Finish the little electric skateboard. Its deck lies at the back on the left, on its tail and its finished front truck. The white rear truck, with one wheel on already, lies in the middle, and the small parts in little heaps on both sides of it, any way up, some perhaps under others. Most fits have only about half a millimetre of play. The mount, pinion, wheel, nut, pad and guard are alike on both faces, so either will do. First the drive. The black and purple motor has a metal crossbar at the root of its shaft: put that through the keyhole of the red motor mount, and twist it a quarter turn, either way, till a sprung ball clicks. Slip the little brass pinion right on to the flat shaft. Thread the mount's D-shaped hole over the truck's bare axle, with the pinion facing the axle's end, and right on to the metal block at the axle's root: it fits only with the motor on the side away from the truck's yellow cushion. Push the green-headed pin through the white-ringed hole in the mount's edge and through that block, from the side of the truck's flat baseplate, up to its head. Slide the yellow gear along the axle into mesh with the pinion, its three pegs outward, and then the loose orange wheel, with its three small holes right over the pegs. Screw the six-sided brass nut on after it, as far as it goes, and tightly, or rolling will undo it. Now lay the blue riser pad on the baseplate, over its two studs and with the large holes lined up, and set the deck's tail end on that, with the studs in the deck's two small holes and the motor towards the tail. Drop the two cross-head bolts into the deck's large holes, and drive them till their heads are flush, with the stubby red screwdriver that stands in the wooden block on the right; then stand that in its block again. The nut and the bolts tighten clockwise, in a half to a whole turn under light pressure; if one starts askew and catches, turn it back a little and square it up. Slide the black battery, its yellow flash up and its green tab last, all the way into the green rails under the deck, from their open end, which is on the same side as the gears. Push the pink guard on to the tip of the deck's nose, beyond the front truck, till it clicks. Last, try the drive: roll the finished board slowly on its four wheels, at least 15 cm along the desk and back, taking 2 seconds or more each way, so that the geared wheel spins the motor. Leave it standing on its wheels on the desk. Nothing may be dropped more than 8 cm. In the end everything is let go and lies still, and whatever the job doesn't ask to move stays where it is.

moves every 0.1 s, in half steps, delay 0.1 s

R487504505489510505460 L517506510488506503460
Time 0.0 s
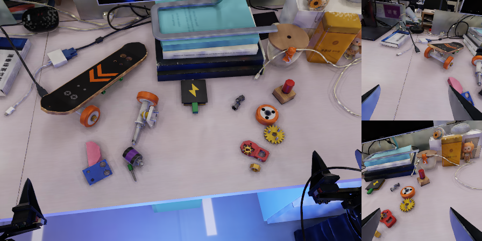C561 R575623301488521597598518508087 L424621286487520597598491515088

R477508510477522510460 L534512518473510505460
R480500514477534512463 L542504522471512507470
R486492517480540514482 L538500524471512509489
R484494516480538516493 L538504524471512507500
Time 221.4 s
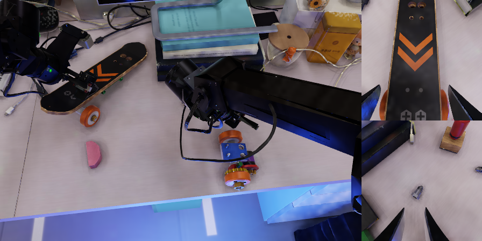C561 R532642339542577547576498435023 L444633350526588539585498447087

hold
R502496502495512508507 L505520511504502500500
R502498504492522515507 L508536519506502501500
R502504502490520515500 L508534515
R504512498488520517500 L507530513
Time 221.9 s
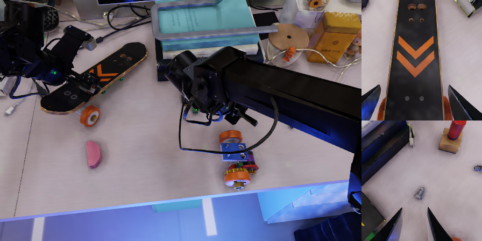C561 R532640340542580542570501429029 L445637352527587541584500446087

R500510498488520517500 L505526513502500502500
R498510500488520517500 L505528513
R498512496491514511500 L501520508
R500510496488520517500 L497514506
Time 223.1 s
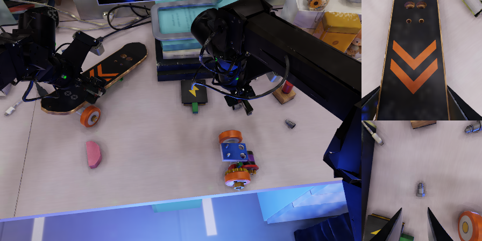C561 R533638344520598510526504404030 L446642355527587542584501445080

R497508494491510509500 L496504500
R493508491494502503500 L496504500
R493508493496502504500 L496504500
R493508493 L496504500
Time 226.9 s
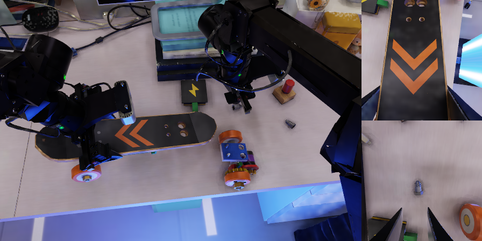C561 R533639343516599505521501402030 L474624309548587509522498402080

L597466494504514482490
L595466494504512484490
L593468494504512484490
L595472494502512484490
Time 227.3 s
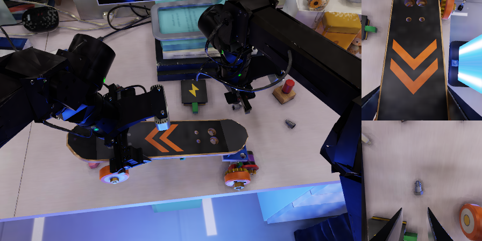C561 R533639343516599505521501402030 L488623306549587505514498401080

L595476494502514482490
L587476493502512482490
L557502496502508484490
L530524501502504484490
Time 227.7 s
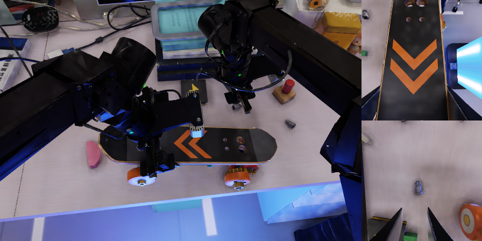C561 R533639343516599505521501402030 L500624304550587502507499400080

L518518502499504486490
L520492504502504484490
L522478502502504484490
R504520498493494509500 L520476500499504486490
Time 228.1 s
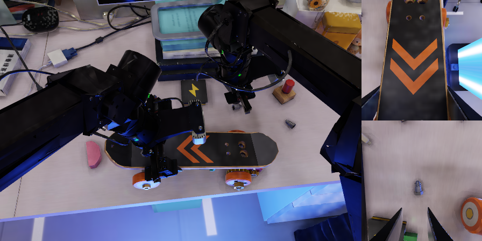C561 R533639343516599505521501402030 L500630305550586502507498400080

R506536497488492517500 L518476500499504486490
R508534499490490519500 L518476500499502486490
R504522504497492512500 L518478500499502488490
R496516504499494506500 L514480499501502490490
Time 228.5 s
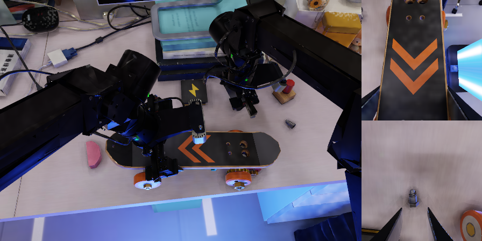C561 R535646343508600498524496403030 L501629305553585502507498400080

R494516501 L510486499501502492490
R498518500 L506492499
R498518500 L504494498
R498512500 L502496500
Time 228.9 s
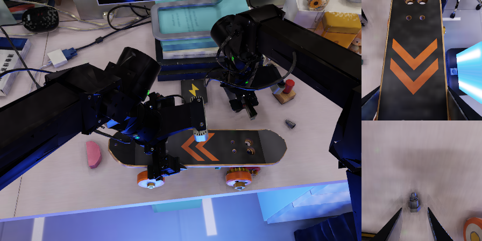C561 R534649343507600498525497403030 L502627305555583501506498400080

R498512500
R500516498
R500518498
R498510500
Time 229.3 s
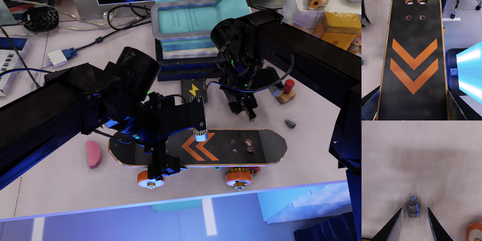C561 R534651343507600498525497403030 L502627305555583501506498400080

R498504502
R498504502500498502470
R498504502500498502470
R500504498500498502484
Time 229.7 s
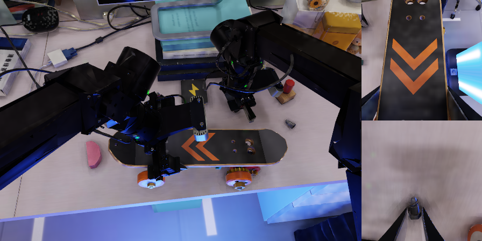C561 R534651343506600499525497403016 L502627305555583501506498400080

R500504498500498502485
R498504498498498502485
R498504498498500500485
R498504498
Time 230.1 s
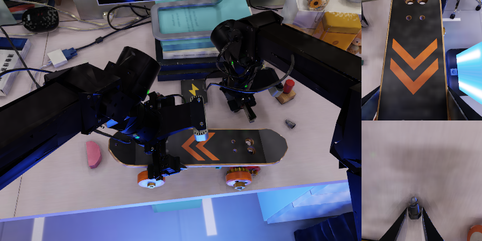C561 R534651343506600499526497403016 L502627305555583501506498400080

hold
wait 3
R511476495500492500490
R521448488500484500490
R539444478500472500490
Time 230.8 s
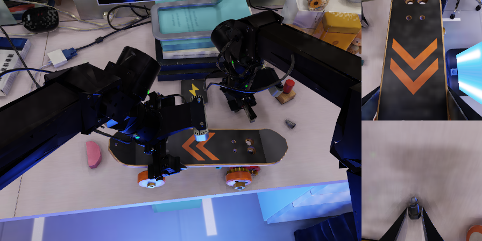C561 R535650342506600497530496405016 L502627305556583501506498400080

R553444477504462500490
R559460478504458500490
R556466482506456501490
R554472482506454501490
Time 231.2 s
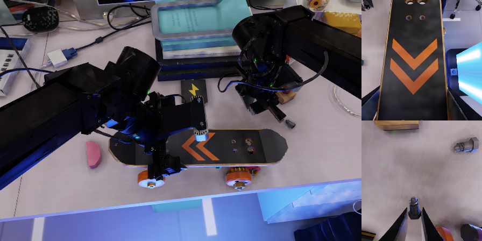C561 R546644335506600497551495414016 L502627305556583501506498400080

R552478481506454501490
R552482481506454501490
R554484482506454501490
R554482482508454501490
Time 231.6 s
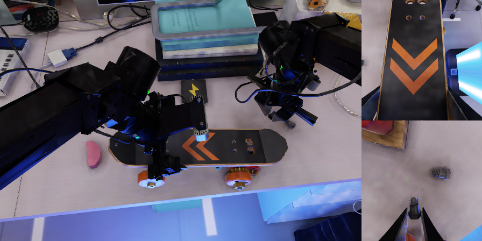C561 R556643330505600498572495431016 L502627305556583501506498400080

R554484482508454501490
R554486482506454501490
R554488482506454501490
R554492482506454501490
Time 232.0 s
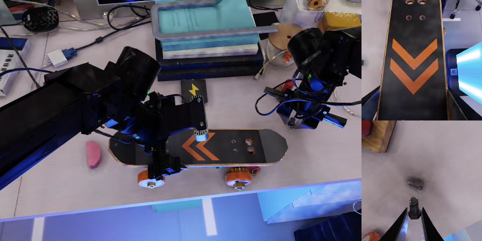C561 R567643324503600500588497452016 L502627305556583501506498400080

R554496482506454501490
R550502483506456501490
R544502486506460501490
R535498492508468501490
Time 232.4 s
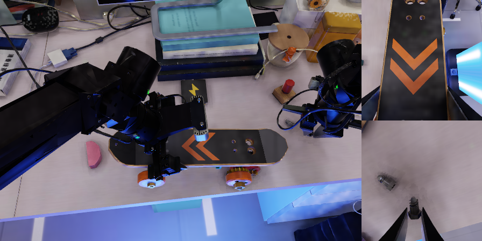C561 R577645319502600501597499475016 L502627305556583501506498400080

R522502498508478499490
R512508503506486499490
R508510505506490499490
R508508505504492498490
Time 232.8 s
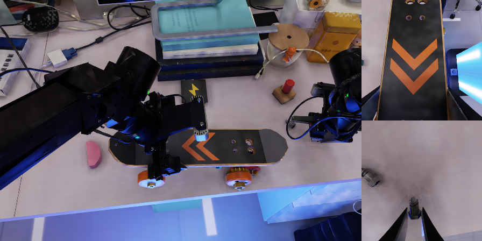C561 R580648318501600502599499485016 L502627305556583501506498400080

R508506505504494498490
R508506505504494498490
R508506505504494498490
R508504505504496498490
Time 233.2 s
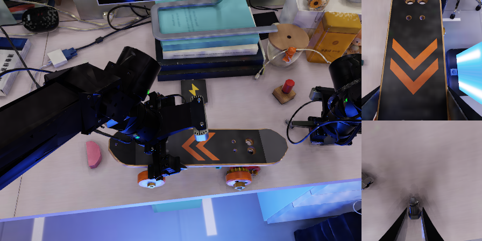C561 R581651317501600502599499488016 L502627305556583501506498400080

R505498507
R505498507
R505498507
R505498507
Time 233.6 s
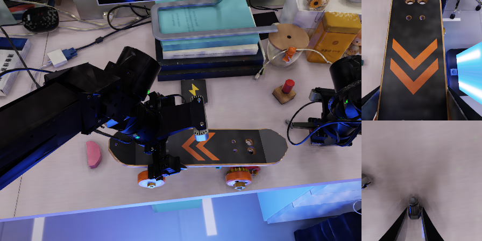C561 R581651317500600503599500489016 L502627305556583501506498400080

R505498507
R505498507
R505498507
R505498507
R505498507
R505498507
R505496507
R505496507
R505498507
R505498507504498498514 L498506502503506508490
R504498504502498498509 L497510506504512517490
R502474500508500497512 L496514504504510517490
R503456494512500497505 L490516499501504512490
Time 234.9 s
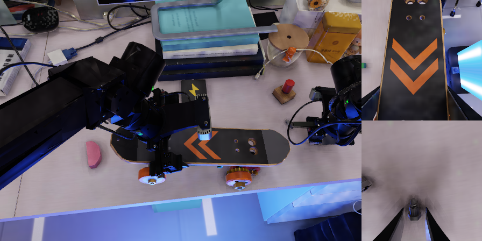C561 R582651318502600505599499490026 L503626306552585501501500400080

R498452496512500499500 L490512499499500508490
R497472490522500498500 L494510501
R498488484532500497500 L494510503
R497488492543500496500 L494512501
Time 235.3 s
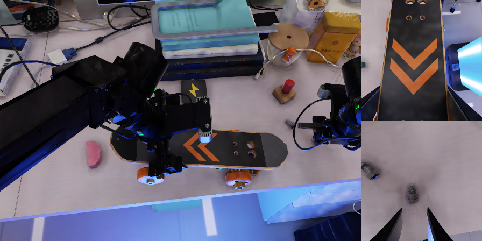C561 R583645315504598519599498490029 L503627305551586500501500400080

R496486502547500497500 L494508501
R496486502547500497500 L496504500
R496486500547500497500 L498504500
R496484502547500497500
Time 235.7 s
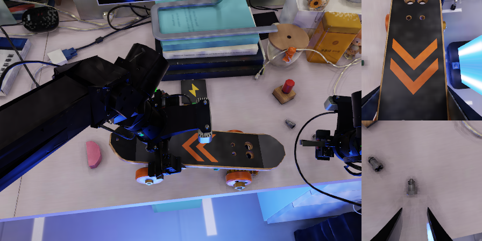C561 R583645312507589545599498490029 L502628305550587501501500400080

R496482502544500499500
R495482506532500499500
R495484506532498499500
R496484502538498498500
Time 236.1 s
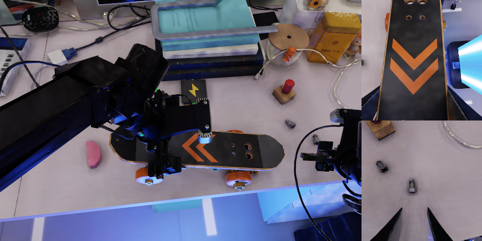C561 R583644311508577564599498490029 L502628305549587500501500400080

R498486502530500499500
R497484510518500500500
R495486510508500501500
R495490506
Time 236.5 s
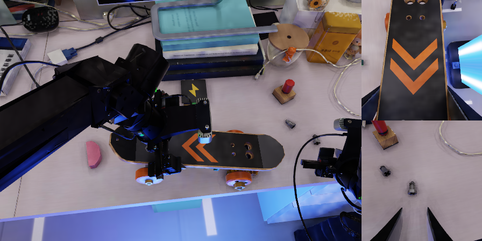C561 R583643311509569572599498489029 L502628305549587500501500400080

R497492506
R497494506
R498494504
R498494504
R498496504
R498498502
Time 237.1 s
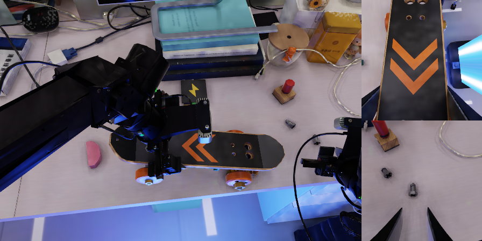C561 R583642311509568573599499489029 L502628305549587500501500400080

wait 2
R495514514500496500500 L500502504
R494524523 L499502506498496500490
R493524527502494500500 L501502508
R497518526 L501500506
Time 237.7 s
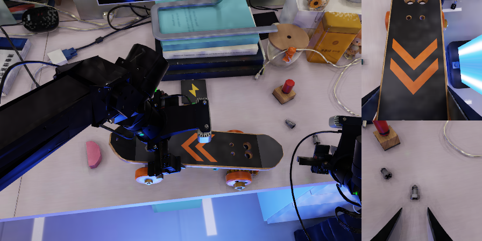C561 R581646314507569572600499491029 L502629306549587500502500400080

R500514520
R502512516
R503510514
R503508512
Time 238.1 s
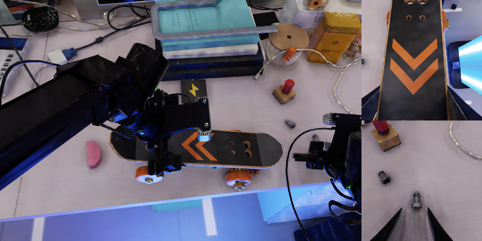C561 R581649318506568573600500492029 L502629306549587500502499400080

R501510510
R501512506
R502510504
R502506500
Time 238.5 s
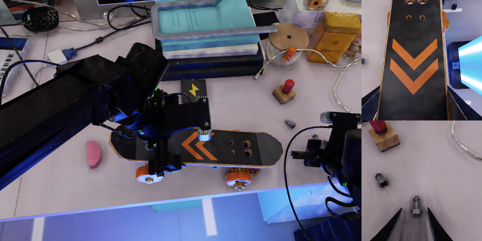C561 R581651319506568573600500492029 L502629307549587501503499400080

R502506498
R502504496498500498471
R502504496498500498471
R503504494498500498484
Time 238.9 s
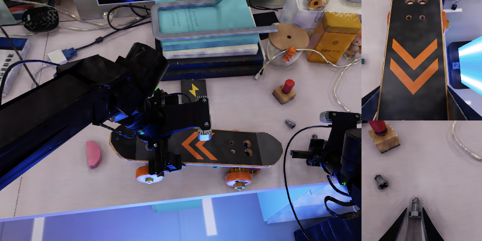C561 R581651320506567574600500492016 L502629307549587501503499400080

R502504496498500498485
R502504496498500498485
R502504496
R502504496
R502504496
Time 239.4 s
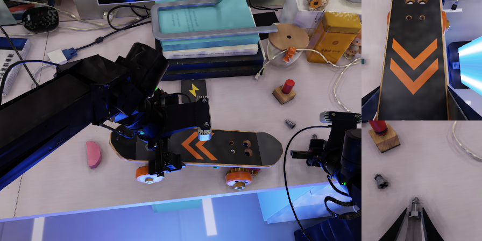C561 R581651320506567574600499493016 L502629307549587501503499400080

R502504496
R502504496
R502504496
R502502498
R502502498
R500504496
R500502498
hold
R500504498
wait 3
L500504500
L500508500
L498508500
L496508498
L496506498
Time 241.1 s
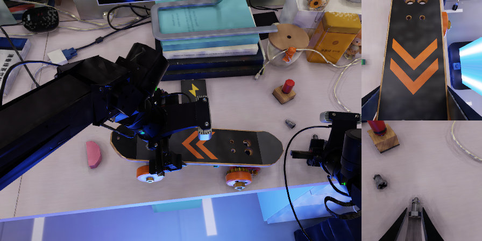C561 R581651320506567574600499492016 L502629307550587501503500400080

L498506498
L498508498
L498508496
L498506496
L496506498
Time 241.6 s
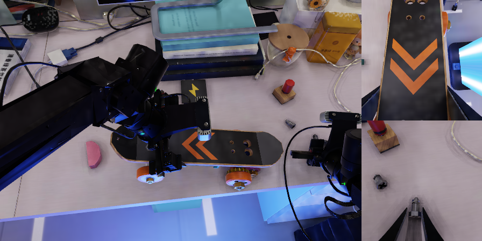C561 R581651320506567574600499492016 L502630307550587501503499400080

L496510498
L496514500
L496512500
L496508502
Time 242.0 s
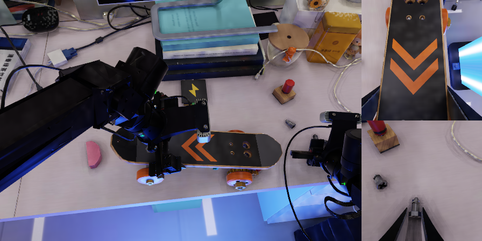C561 R581651320506567574600499492016 L502631307550587501503499400080

L496506500
L494506499
L494506499
L494504499
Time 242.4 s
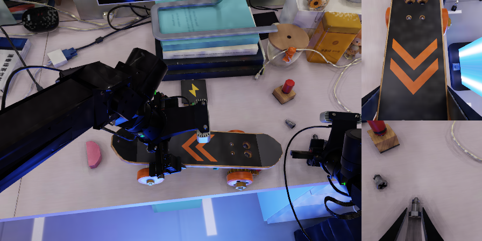C561 R581651320507567574600499492016 L502631307551586500503499400080

L494504499
L494504499
L494504499
L496504500
L496504500
L496504500
L496502500
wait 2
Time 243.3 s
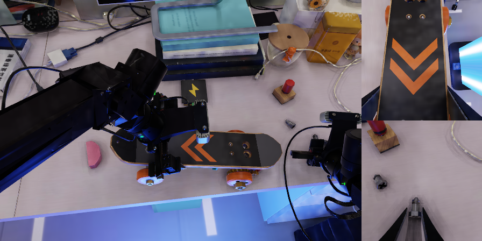C561 R581651320507567574600499492016 L502632307550587501503499400080

hold
hold
hold
hold
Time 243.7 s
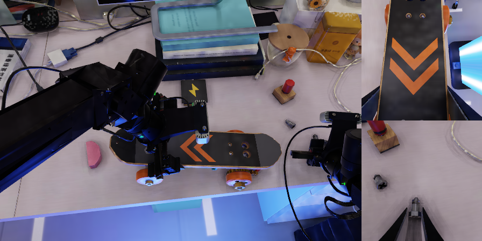C561 R581651320507567574600499492016 L501632307549587501503499400080

hold
L500506496499496492490
L497512492499492486490
L497514490500490484490
L503508490500490482490
L507502495500494484490
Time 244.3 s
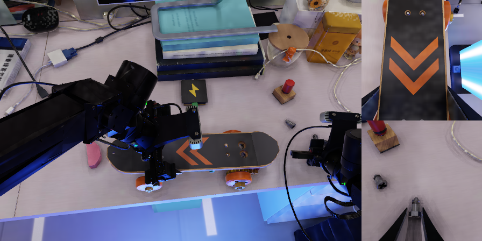C561 R581651320507567574600499492016 L499636305554584504509499400080

L508500497500496484490
L506502497502496484490
L506498499501496486490
L506498501501498486490
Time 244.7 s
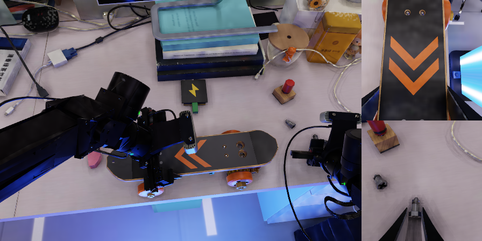C561 R581651320507567574600499492016 L499637304558581507512500401080

L506504501500500484490
L506504503499502486490
L506504501499502494490
L504506498
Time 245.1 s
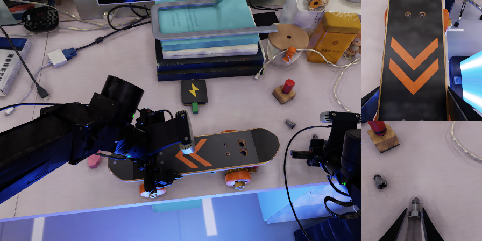C561 R581651320507567574600499492016 L500637304563577507512500401080

L502504500
L502504500
L502506500
L502504498
L500506498
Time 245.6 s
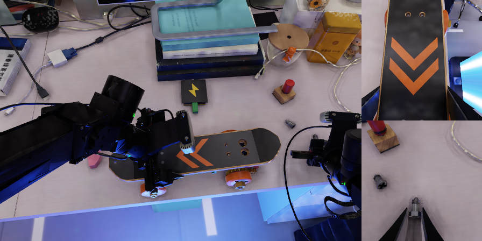C561 R581651320507567574600499492016 L500637304564576507511499401080

L500506498
L500504498
L498504498
L496504500
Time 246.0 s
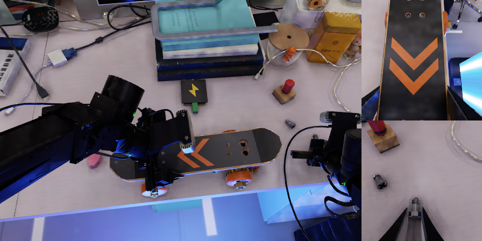C561 R581651320507567574600499492016 L501637304565576506511499401080

L496504500
R496470498498500502490 L498506498
R492442497496498504490 L498508498499498506490
R491428505 L498508500499498508490
R480412518505498509490 L496510502499498510490
R470406517501498512490 L496510502499498510490
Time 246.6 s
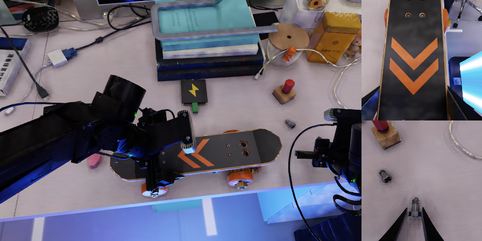C561 R581644316505574567600499493016 L501637304563577506510499401080

R464402516498498516490 L496510502499498510490
R474432515503498512490 L494508501499498508490
R472434513503498512490 L492508499499498508490
R466418515501498514490 L490508499499496508490
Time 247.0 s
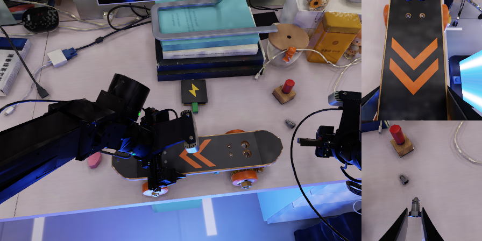C561 R576634314500580560600505494016 L502637304563578505510499400080

R458400520502498518490 L490508499499496506490
R446416512494496523490 L492508499499496506490
R435432505485496529490 L492508499499498506490
R427452504481494530490 L492508501499498506490
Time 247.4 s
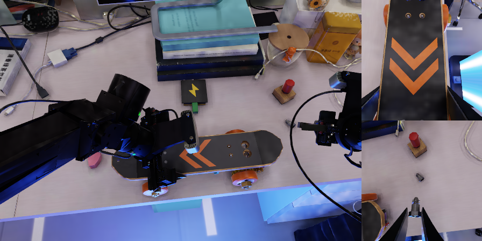C561 R567622314489586550599516494016 L502637304562578506510499401080

R427468504483496532490 L492506503
R451476509486534541490 L494506501
R476472518487572547490 L494506501
R489470525489596549490 L494506501
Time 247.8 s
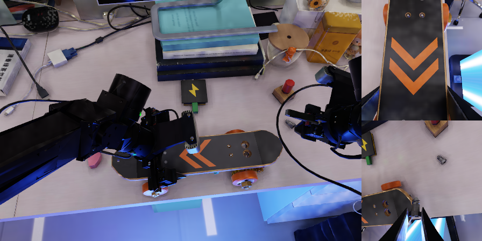C561 R559621311478591536590533472016 L502637304562578506510500401080

R491472527489602551490 L496506502
R493472527489604551490 L496506500
R493472527489604551490 L496506500
R493472527489604551490 L494506501
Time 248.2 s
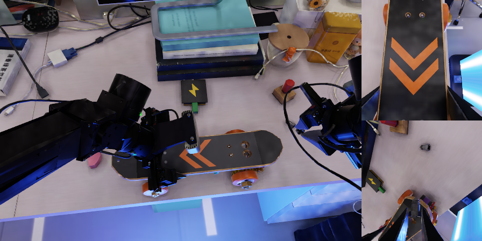C561 R558621312478591536543542420016 L502637304562578506510500401080

R493474525488604553490 L494506501
R468474521485564545490 L496506502
R440472516484526539490 L496506502
R424476512482502534490 L494506501
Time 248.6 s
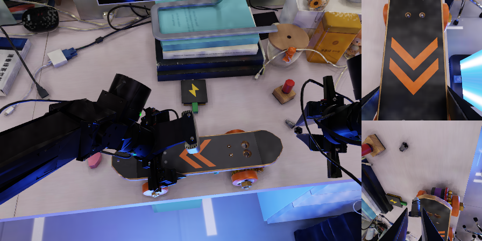C561 R554620312472591530494530405016 L502637304562578506510500401080

R423482508482498534490 L494506501
R427492508485496531490 L496506500
R434494511489496527490 L496506500
R446492514494498523490 L494506501
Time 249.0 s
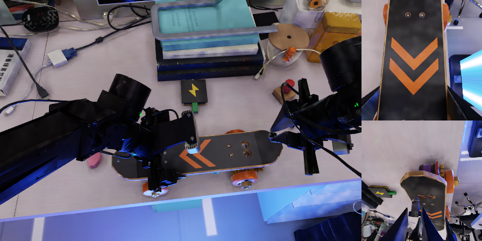C561 R542623309457589512493510401016 L502637304562578506510500401080

R464484518502498518490 L494506501
R472488521506498515490 L496506500
R474492521509498513490 L496506500
R473496523509500513490 L494506501
